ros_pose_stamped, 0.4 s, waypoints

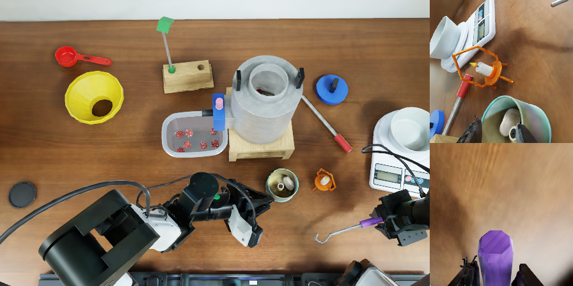R 147 -321 83, 5 21 -98, -94 -31 -12, 15. L 183 -71 97, 14 -93 -33, -62 17 -76, 22. Camera 30 33 898, 35 1 -94, 1 -100 -1
right_pose: {position: {x: 0.1469, y: -0.3212, z: 0.0830}, orientation: {x: -0.808, y: 0.579, z: 0.040, w: 0.101}}
right_gripper: {position: 0.0151}
left_pose: {position: {x: 0.1832, y: -0.0714, z: 0.0973}, orientation: {x: 0.312, y: -0.753, z: 0.563, w: 0.138}}
left_gripper: {position: 0.0222}

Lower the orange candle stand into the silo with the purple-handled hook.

right_pose: {position: {x: 0.1824, y: -0.3015, z: 0.1646}, orientation: {x: -0.900, y: 0.384, z: -0.157, w: 0.131}}
right_gripper: {position: 0.0000}
left_pose: {position: {x: 0.1776, y: -0.0681, z: 0.0955}, orientation: {x: 0.274, y: -0.766, z: 0.564, w: 0.140}}
left_gripper: {position: 0.0209}
